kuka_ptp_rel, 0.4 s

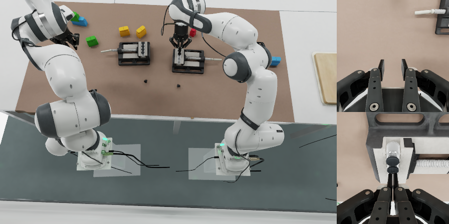R joints 5 43 31 -72 -5 86 35, 521 -74 88, -48 1 -88, -1 -100 0, 4. L joints 54 -35 -40 -132 -23 103 24, 417 475 244, 0 0 -100, 8 -100 0, 35. Camera -206 -27 1177, 31 0 -95, 4 -100 1

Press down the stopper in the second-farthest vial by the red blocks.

R: PTP_REL {A1 0.01, A2 0.41, A3 -0.13, A4 -0.47, A5 -0.16, A6 0.76, A7 -0.12}
R: GRIP(3.7)
L: GRIP(34.3)
